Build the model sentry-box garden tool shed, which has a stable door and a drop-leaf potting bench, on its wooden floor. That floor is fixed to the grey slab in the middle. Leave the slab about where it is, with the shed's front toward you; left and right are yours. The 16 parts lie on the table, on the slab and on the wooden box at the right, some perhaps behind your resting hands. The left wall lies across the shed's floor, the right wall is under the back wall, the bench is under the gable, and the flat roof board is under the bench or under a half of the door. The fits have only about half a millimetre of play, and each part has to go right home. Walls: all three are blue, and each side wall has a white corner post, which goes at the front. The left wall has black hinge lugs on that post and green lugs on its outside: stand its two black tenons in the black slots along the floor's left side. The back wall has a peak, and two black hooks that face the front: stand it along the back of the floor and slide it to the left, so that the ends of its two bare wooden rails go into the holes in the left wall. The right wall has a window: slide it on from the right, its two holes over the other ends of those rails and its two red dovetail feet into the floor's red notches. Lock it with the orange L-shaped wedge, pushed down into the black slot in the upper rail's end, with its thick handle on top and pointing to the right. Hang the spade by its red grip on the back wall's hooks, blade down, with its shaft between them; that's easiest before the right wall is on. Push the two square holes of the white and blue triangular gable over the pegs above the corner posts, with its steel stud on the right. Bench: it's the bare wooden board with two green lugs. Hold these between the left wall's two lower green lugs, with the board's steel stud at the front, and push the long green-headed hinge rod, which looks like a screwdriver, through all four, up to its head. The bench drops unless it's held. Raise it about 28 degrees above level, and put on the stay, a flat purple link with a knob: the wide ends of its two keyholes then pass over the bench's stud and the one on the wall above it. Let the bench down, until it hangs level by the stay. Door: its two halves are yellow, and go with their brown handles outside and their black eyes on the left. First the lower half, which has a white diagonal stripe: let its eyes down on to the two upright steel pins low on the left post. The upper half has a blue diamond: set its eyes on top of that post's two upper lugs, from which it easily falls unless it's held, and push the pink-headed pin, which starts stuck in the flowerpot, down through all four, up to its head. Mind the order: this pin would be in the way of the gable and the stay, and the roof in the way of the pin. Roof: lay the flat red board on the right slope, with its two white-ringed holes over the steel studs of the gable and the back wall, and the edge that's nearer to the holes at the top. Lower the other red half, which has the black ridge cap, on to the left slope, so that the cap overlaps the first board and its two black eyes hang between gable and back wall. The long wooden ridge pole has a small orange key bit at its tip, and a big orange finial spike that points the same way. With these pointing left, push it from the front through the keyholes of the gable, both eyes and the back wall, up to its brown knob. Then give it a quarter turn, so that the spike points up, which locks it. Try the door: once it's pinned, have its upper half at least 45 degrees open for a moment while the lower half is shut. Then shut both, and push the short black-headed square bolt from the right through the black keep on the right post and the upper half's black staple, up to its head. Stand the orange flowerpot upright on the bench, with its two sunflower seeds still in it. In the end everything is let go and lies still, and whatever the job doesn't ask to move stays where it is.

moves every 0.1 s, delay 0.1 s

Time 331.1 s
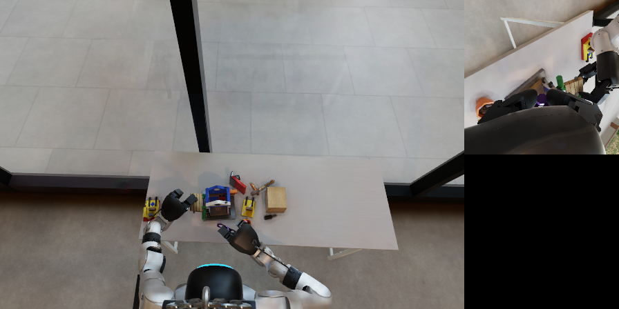C563 R499743297447577536424439520011e565723251 L466753331562556555559420516012e441727271

R485501501509490482493
R485501501509491481493
R485501502509491481493
R485502502510492482493
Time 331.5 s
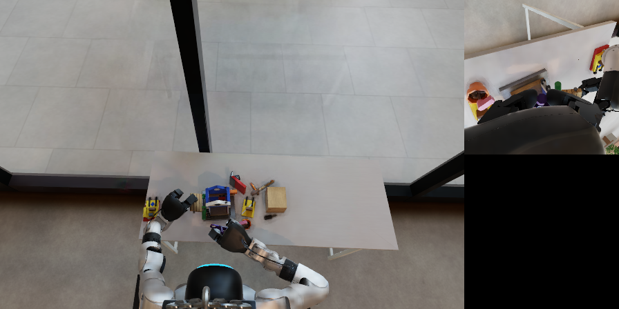C563 R494744298461583539410457504011e563722258 L466753331562556555559420516012e441727271

R485502503510492482493
R486503504511493481493
R486504505511494481493
R487505506511495480493
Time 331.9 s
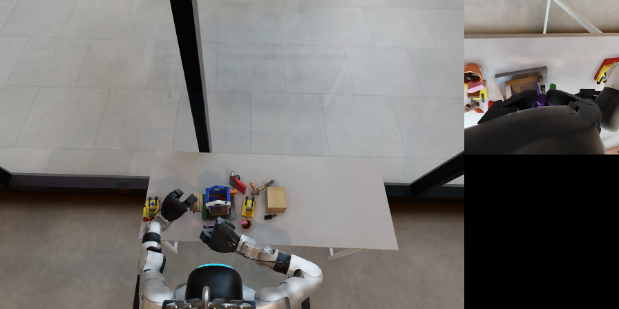C563 R488744298476585547403478489011e559722265 L466753331562556555559420516012e441727271

R487505506511495480493
R487505507512496481493
R487506508512496481493e478502517
R488506509513497481493
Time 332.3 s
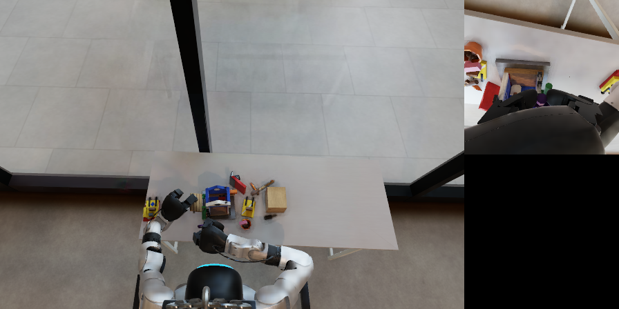C563 R483745300491582557402503481011e553722272 L466753331562556555559420516012e441727271

R488505510513497481493
R488504511514498481493
R487506511514498481493
R489506511513499483493
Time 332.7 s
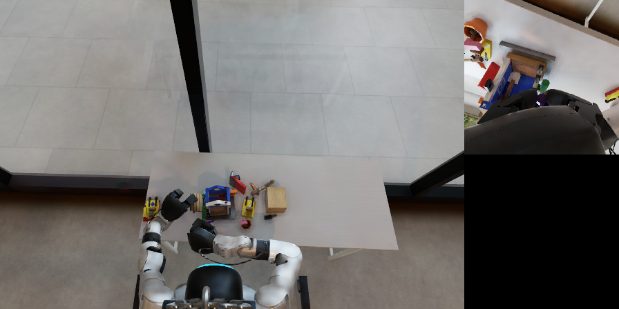C563 R479747302506572569407528478011e545722278 L466753331562556555559420516012e441727271

R491506511512499485493
R493505510510500488493
R495502508507500493493
R496501509505501496493
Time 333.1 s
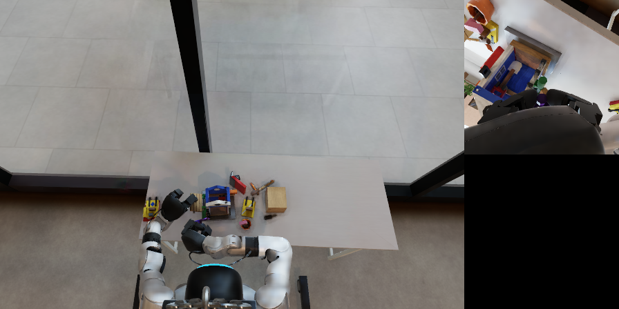C563 R476749304515561577414546480011e538721281 L466753331562556555559420516012e441727271

R496499510504501497493
R496499512504501497493e492491508
R496499511503501498493e493490508
R497499508
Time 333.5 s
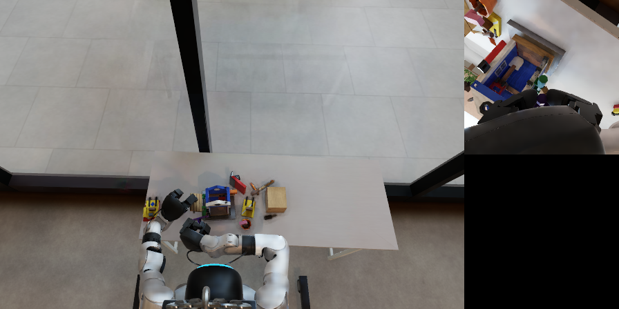C563 R475750307518556581416552483011e536720283 L466753331562556555559420516012e441727271

R497499504
R497497503
R497496503
R496496503
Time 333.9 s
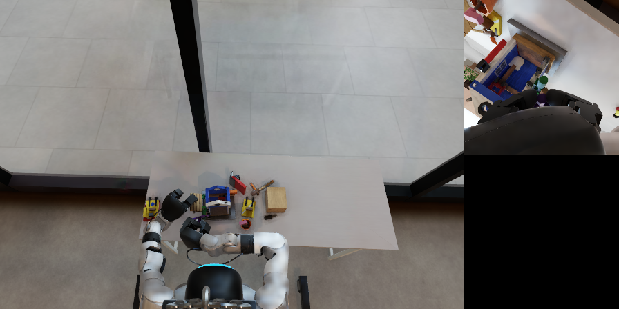C563 R475751307519556581417553483011e535719284 L466753331562556555559420516012e441727271

R496496503
R498496503
R499497503
R499498502
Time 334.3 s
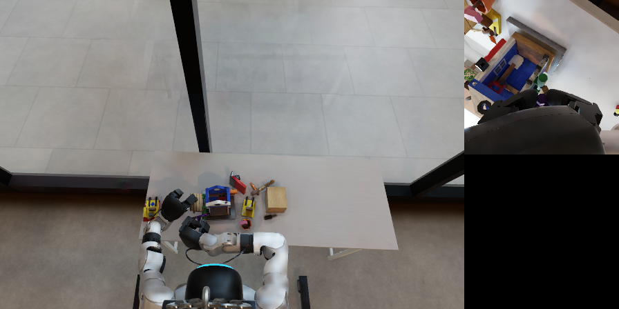C563 R474750308519556581416552483011e535718284 L466753331562556555559420516012e441727271

hold
hold
hold
hold
L500499500500500500488
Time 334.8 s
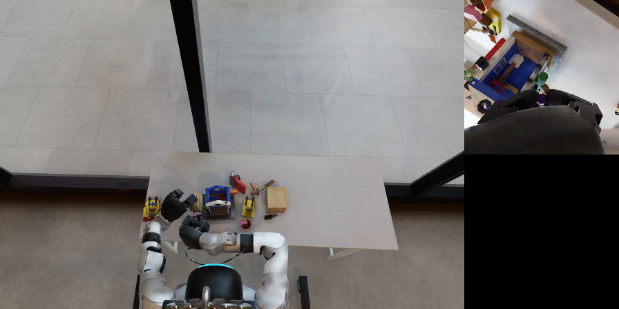C563 R474750308519556581416552484011e535718284 L466753331562556555559420516012e441727271

L500499500500500500488
L500499500500500500492
L499500500500500500492
L499500500500500500492
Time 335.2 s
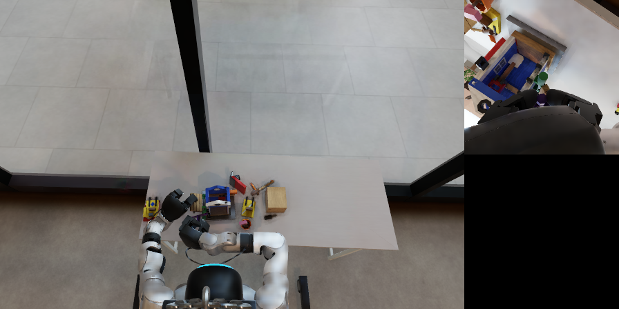C563 R474750308519556581416552484011e535718284 L466753331562556555559421516011e441727271

hold
hold
hold
hold
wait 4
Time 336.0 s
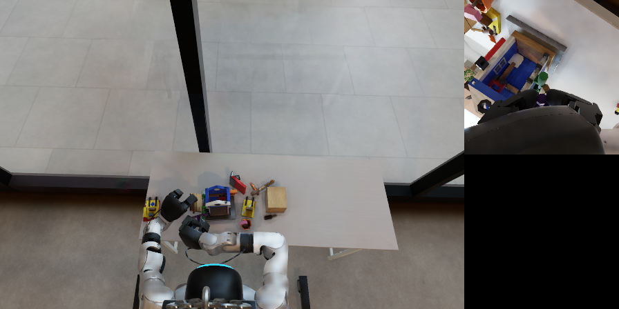C563 R474750308519556581416552484011e535718284 L466753330562556555558420516011e441727271

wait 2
R500500501
R500500503
R500500504500501499493
R500501505
R500501505
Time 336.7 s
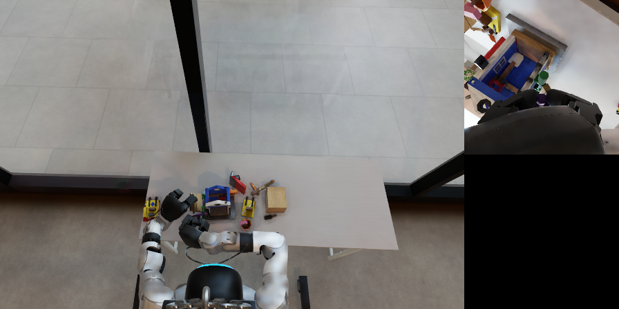C563 R474750309519556581416552484011e534718284 L466753330562556555559421516011e441727271

R501502505500501499493
R501501503
Re499495503
Re499495503
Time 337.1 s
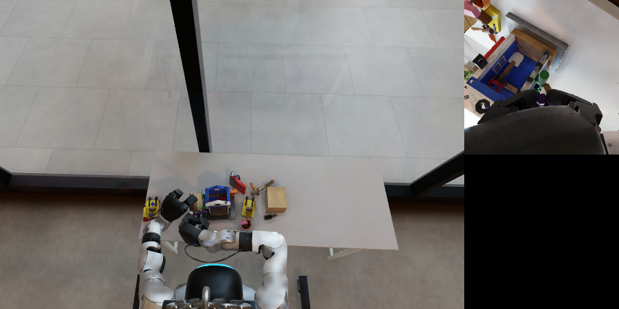C563 R474750310520556580416552485011e534718284 L466753330562556555559421516011e441727271

hold
R501503499
R501502500
R502502500
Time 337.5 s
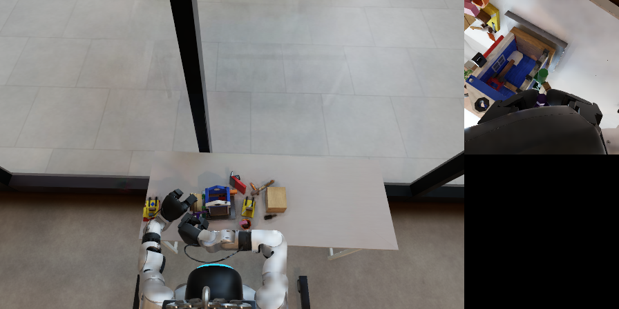C563 R474750310520556580416552485011e534717285 L466753330562556555559421516011e441727271

hold
hold
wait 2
R501499500501500501493
R501499500501500503493
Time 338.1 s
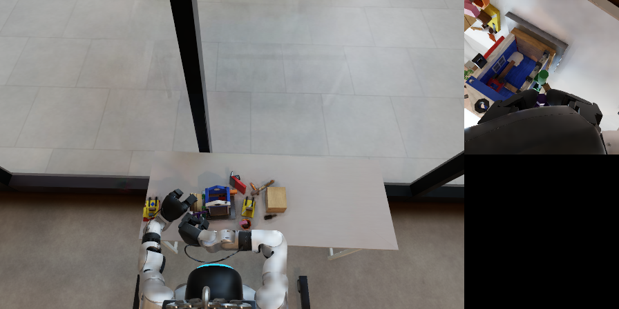C563 R474750310520556580416552485011e534717285 L466753330562556555559421516011e441727271

hold
hold
hold
hold
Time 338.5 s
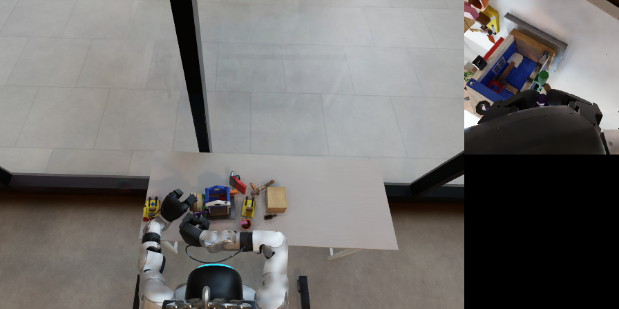C563 R474750310519556580415550485011e534717285 L466753330562556555559421516011e441727271

R500500500501499499493
R500500501502500497493
R500500501502500497493
hold
